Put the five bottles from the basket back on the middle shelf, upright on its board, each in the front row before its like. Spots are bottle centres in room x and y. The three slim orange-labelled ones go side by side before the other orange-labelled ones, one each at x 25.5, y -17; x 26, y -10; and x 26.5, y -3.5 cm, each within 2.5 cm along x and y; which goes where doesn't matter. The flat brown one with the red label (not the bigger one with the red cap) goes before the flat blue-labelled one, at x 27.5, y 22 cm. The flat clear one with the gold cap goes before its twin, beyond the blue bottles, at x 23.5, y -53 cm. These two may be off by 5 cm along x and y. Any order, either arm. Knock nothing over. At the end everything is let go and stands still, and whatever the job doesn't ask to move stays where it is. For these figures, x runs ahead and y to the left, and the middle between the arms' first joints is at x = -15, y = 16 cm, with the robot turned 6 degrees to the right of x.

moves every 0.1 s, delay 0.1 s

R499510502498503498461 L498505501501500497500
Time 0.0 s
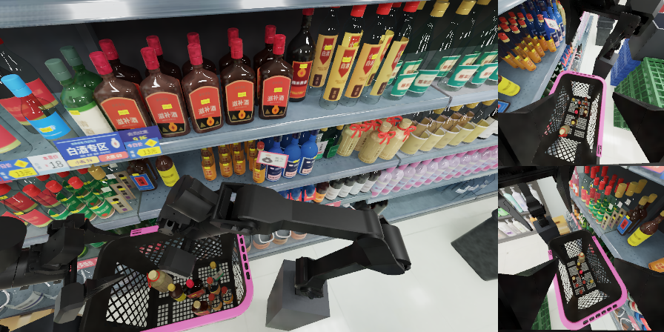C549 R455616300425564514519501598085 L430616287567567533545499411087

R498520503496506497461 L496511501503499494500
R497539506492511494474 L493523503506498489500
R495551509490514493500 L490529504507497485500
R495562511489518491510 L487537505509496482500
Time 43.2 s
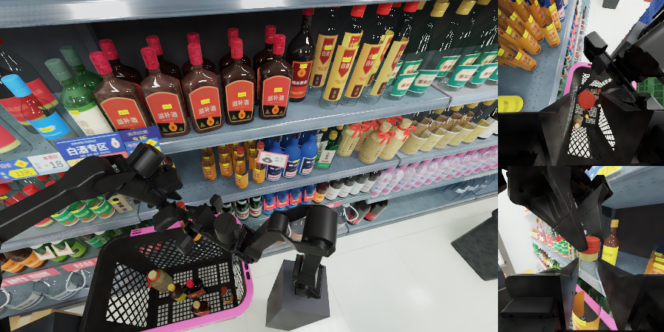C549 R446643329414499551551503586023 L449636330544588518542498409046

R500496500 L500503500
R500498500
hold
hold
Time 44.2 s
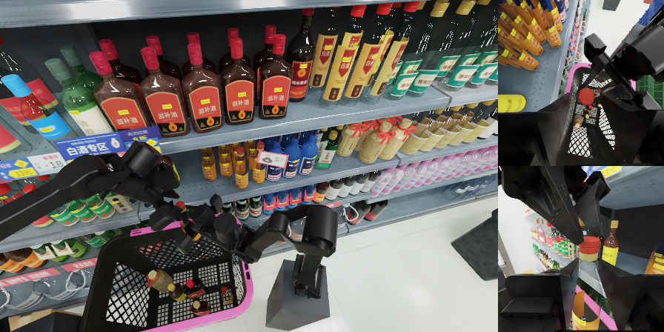C549 R446642330414498552551503586023 L447633330545587519542498409046

R525486529500511501490 L493515487494491500500
R533482539500516500490 L494530483490487501500
R540483547499520500490 L493547477486481503500
R543484551500523500490 L491556474484478505500
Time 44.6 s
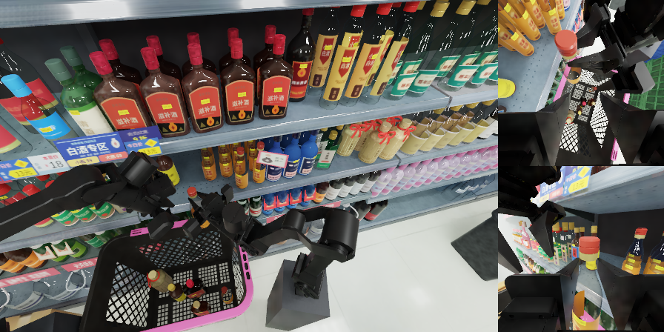C549 R456636342424497565565503576023 L444640324542589517555490417046

R540490547500523501490 L491561471484476505500
R537495542500523501490 L491561471485475506500
R525497528499517500490 L491562471487476506500
R516498519499511500490 L492561472489477507500
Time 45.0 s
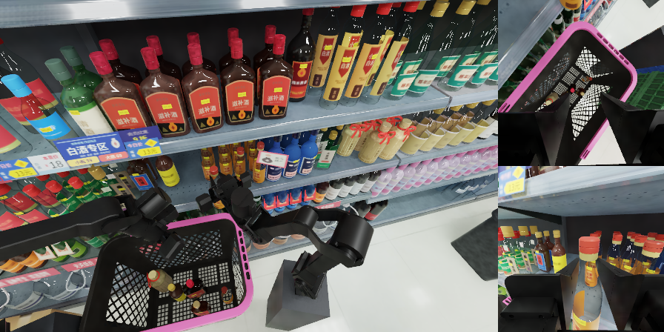C549 R471633360448497585585503552023 L440664311529595511580482443046

R507499509500505500490 L494564474490479507500
R502499503 L495564476492480507500
R500500501 L498565478494482506500
L499566480495483506500
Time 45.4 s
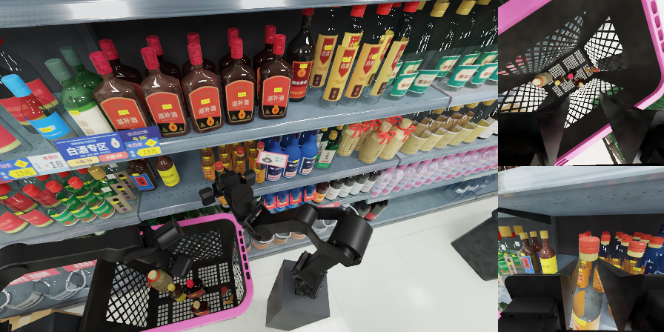C549 R474632363453497588588503547023 L437689300517598506594485470046

L502566483496486505500
L503566486497488505500
L506567488498491504500
L509567491499492504500
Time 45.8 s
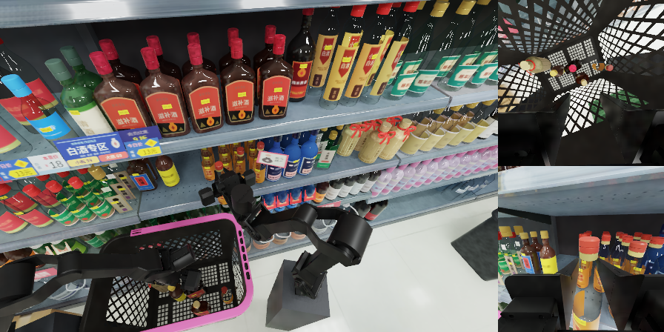C549 R474632363453497588588503547023 L437715293508600504599492489046

L510566492499493503500
L511566494499493502500
L509559495499494502500
L508552495500496502500
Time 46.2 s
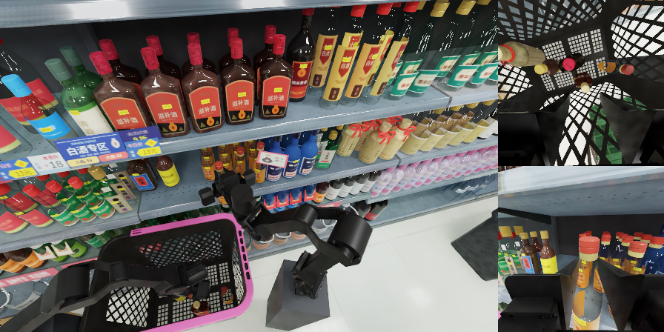C549 R474632363453497588588503547023 L440741290503600504600497498046

L506535497500497502500
L504522498
L503509499
L501504500
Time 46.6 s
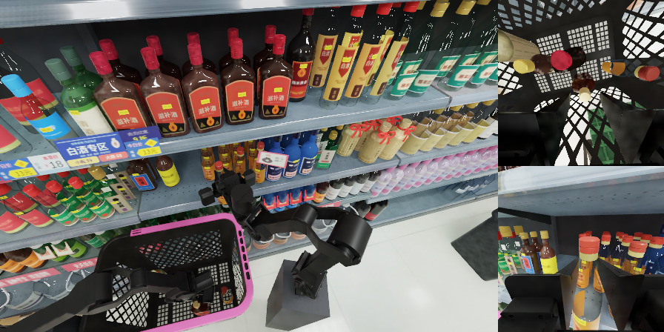C549 R474632363453497588588503547023 L442754289501600504600499501046

hold
hold
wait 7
R500501510500502500490 L500507496
R500501521500504501490 L499515493
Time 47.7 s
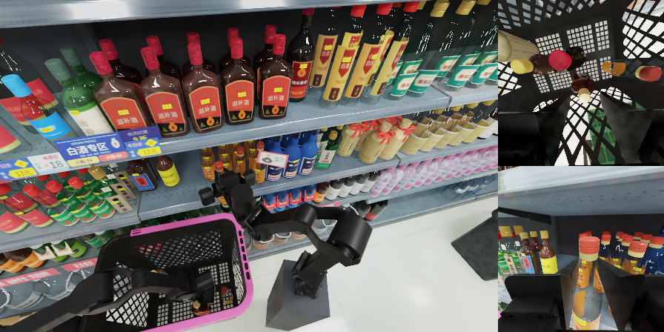C549 R474633364454497589589503546023 L442755289501600504600499501046

R501501531500506500490 L499519491
R500500535500507500490 L500519491
R500502534500506500490 L501519491
R500502531500506501490 L501518491
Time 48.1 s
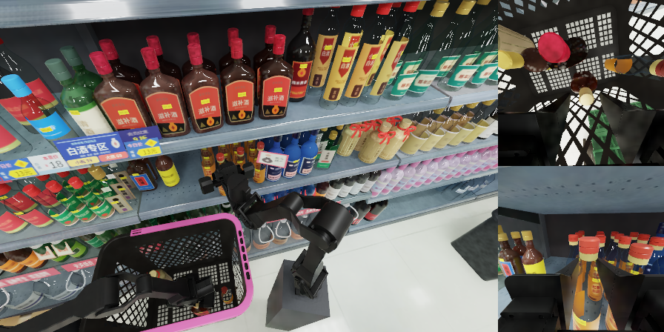C549 R474633376461497592592502539023 L442762285501600504600499501046

R500504521500504501490 L500513494
R500505511 L500509496
R500506504 L500504498
R499506501
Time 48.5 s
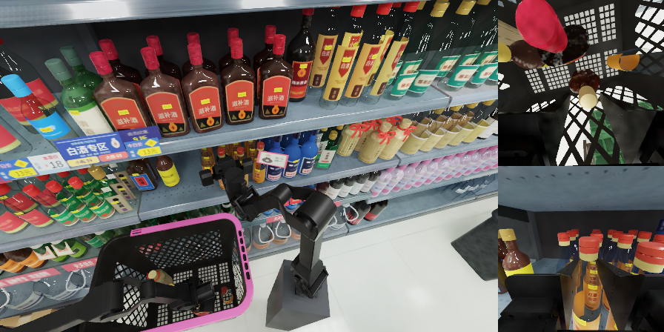C549 R474636383466497594594503535023 L442767283501600504600499501046

R500503500
hold
hold
hold
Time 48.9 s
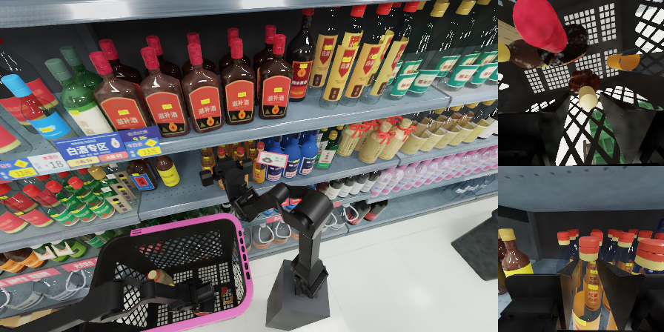C549 R474636383466496594594503534023 L442767283501600504600499502046

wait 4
R500501500500500499518 L500500500500499500460
R500500500500500500518 L501499500500499500460
R500500500500500500518 L501499500500500500469
L500500500500500500479
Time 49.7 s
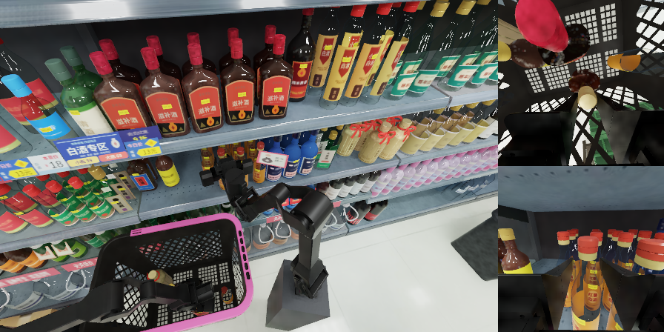C549 R474636383466496594594503534041 L441767283501600504600499502022

L500500500500500500479
L500500500500500500479
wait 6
L499494501
L498488501
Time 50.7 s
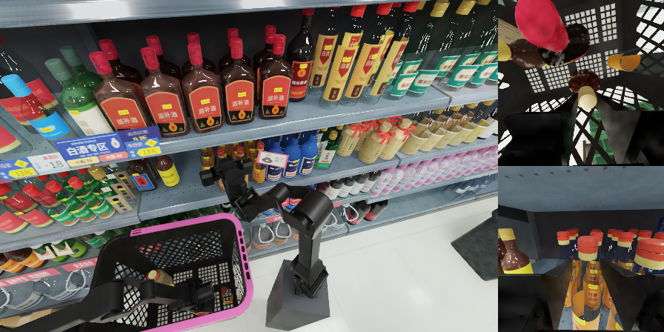C549 R474636383466496594594503534041 L441767283501600504600499502022

L498479502
L499474503
L497462503500498499490
L495452502500497499490
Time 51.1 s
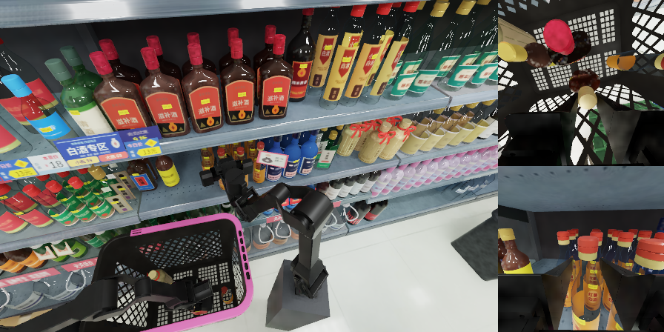C549 R474636383466496594594503534041 L440759283500600504600499502022

L494439503500496499490
L495431503500496499490
L494428503500496500490
L494428503500496500490
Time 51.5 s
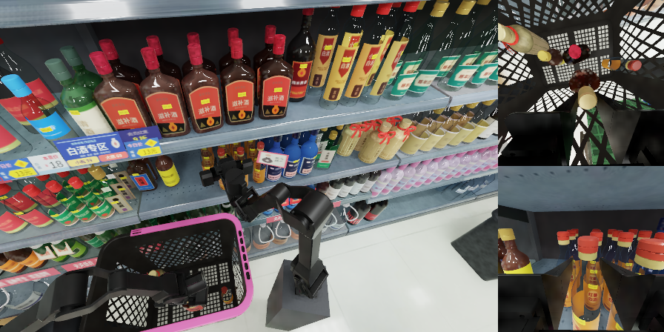C549 R474636383466496594594503534041 L438735284501600504600499507022

R504500491 L492429505500495500490
R507500483500498500500 L491429506500495499490
R509501467500494499500 L489430510500493499490
R510500455500491499500 L488430513500493499490
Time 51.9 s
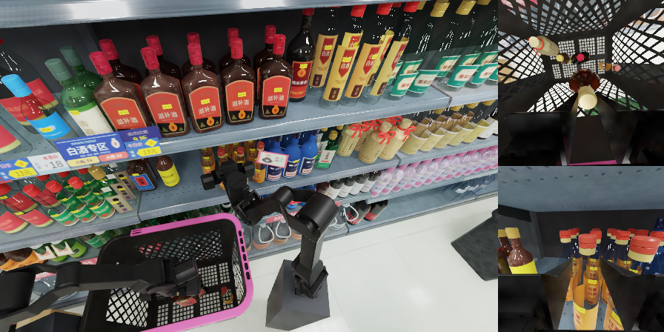C549 R476637378464497593593503536041 L435707286500600504599499514022

R502501442500484500500 L485432519500492500490
R494501437500480500500 L485433523500491500490
R485503434500477499500 L483436529500489499490
R480504435500475499500 L480439534501488499490
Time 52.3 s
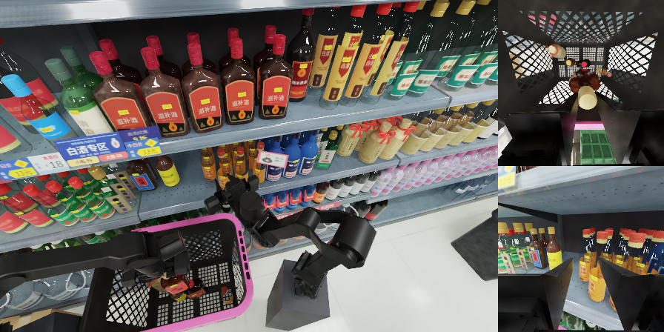C549 R476636355444497583583503556041 L430681294500600504597499526022

R470509441500476500500 L478443539501487500490
R462512447500477500500 L477446542500486500490
R454515456501480500500 L479452539500487499490
R449518462501482500500 L481458534501489499490
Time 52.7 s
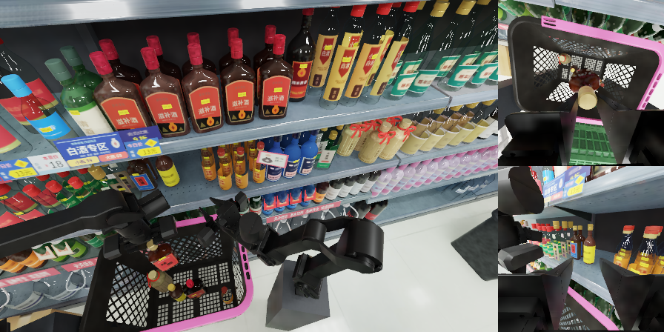C549 R463640332420497560560503580041 L423659310499600504590499543022

R445520468500486501500 L487471522501493500490
R443520472500488501500 L492481515500495500490
R450519477500491500500 L497491506
R457516481500493500500 L500496502
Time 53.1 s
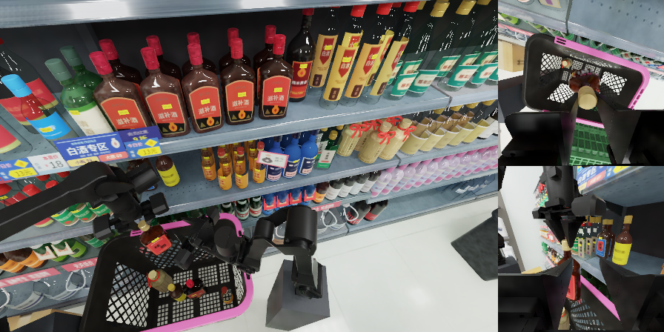C549 R442648319410497543543503590041 L418649319499600504586499552022

R471511487500495500500
R481506492
R492503497 L500498500
R496501498 L500498501
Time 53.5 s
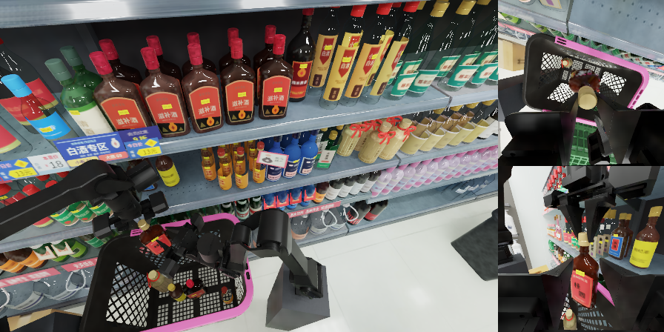C549 R431653314407497538538503593041 L418649319499600503585499552022

hold
hold
hold
hold
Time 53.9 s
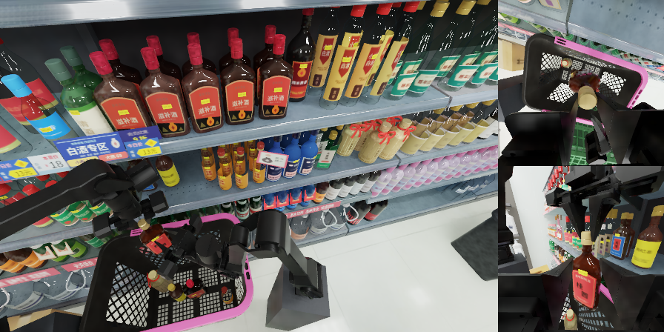C549 R431653314407497538537503593041 L418649319499600504585499552022

R493499504500500500506
R486498507500500500506
R479498509
R477499509
R476498510
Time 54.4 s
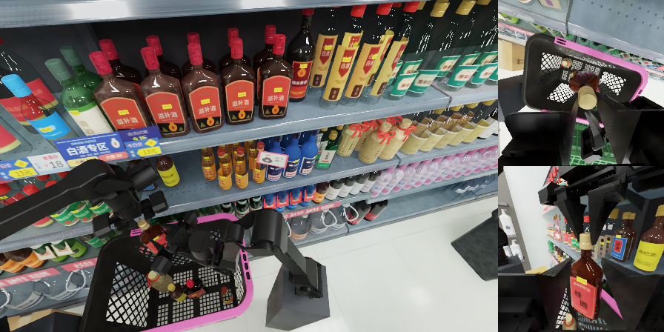C549 R425653317408497538538503592046 L418649319499600504585499552022

R477498510
R483499508
R489499504
R495500502
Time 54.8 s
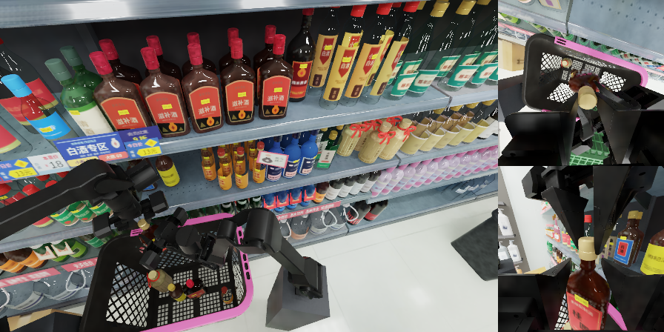C549 R417652320408497538538503592046 L418649319499600504585499552022

hold
hold
hold
hold
R500501500500500500460
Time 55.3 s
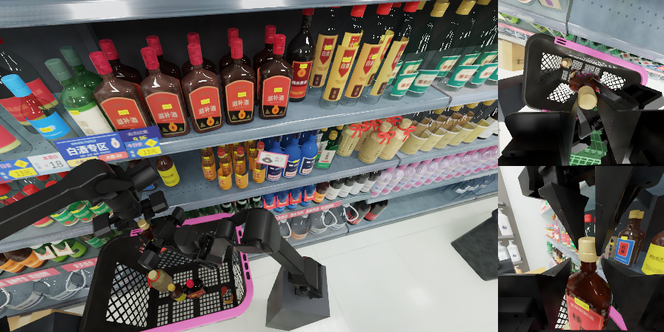C549 R416653320408497538538503592046 L418649319499600504585499552022

R500501500500500500460
R500500500500500500468
R500500500500500500479
R501499501500500500479
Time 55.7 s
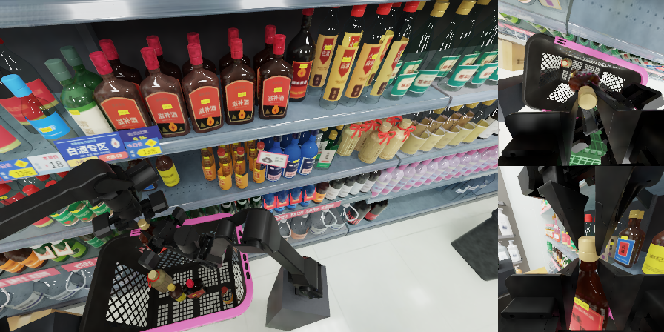C549 R416653320408497538538503592022 L418649319499600504585499552022

R500499500500500500479
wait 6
L500500500500500500525
L500500500500500500525
L500499500501500500524
hold
R500497500 L499502499
